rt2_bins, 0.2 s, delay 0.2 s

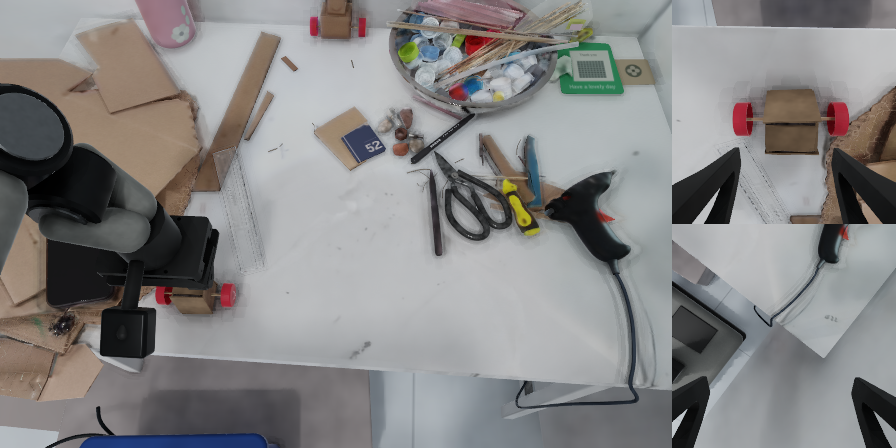R 361 -164 283, 30 2 -95, 62 -77 17, 89. L 455 342 81, 0 -1 -100, -1 100 -1, 58. Camera 274 135 575, 47 6 -88, 8 -100 -3

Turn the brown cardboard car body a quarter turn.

0 128 128 128 128 128 128 2 128 128 128 128 128 128 92
